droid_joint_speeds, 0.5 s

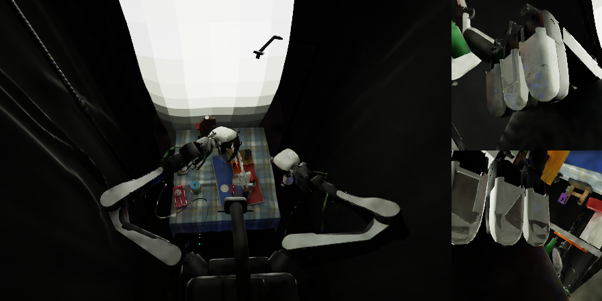R joints -42 -25 39 7 25 -65, 381 -226 125, -5 46 -89, -93 -33 -12, 84, tips 37 131 72, 41 20 87, 26 79 3, 39 82 -12, 57 74 -22. L joints -7 -63 52 21 25 17, 409 -20 236, -36 -61 -71, 86 -51 0, 14, tips 24 -93 78, 24 -56 82, 19 -76 14, 35 -76 4, 52 -75 -7. Camera -126 46 1162, 52 -3 -85, -4 -100 1

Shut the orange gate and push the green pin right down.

[0.00, 0.00, 0.00, 0.00, 0.00, 0.00, 0.05, 0.000, 0.000, 0.000, 0.000, 0.000, 0.000, 0.000, 0.000, 0.000, 0.000, 0.000, 0.000, 0.000, 0.000, 0.000, 0.00, -0.02, 0.00, 0.04, 0.00, -0.05, 1.00, 0.000, 0.000, 0.000, 0.000, 0.000, 0.000, 0.000, 0.000, 0.000, 0.000, 0.000, 0.000, 0.000, 0.000, 0.000]
